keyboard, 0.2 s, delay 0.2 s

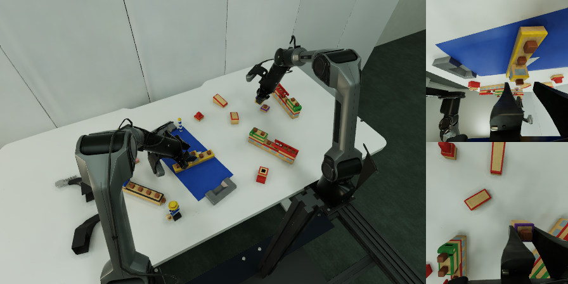R 203 721 824, -22 96 16, 54 -1 84, 31. L -83 732 545, 61 73 32, -47 0 89, 49. Camera 804, 0 78 63, 100 0 0

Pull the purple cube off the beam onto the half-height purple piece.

R> d1 f2 s1 x31 L> r1 x1
